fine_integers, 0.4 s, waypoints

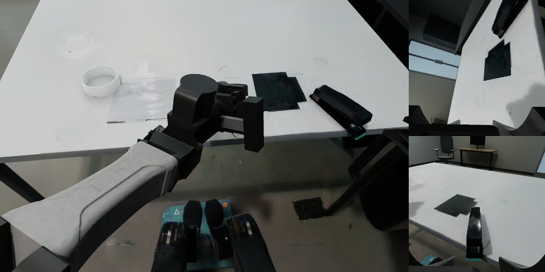R 507 -325 85, 77 59 -25, 61 -79 3, 68. L 524 67 107, 83 -48 -27, -40 -20 -89, 50. Camera 100 67 521, 59 5 -80, 13 -99 3
50726,-32453,8504,-20929,-7504,-16443,6780,52375,6722,10652,-14624,16843,-15995,4999

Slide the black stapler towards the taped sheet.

50534,-32364,6315,-20973,-7204,-15913,6834,54402,4248,9570,-12399,18233,-15844,5052
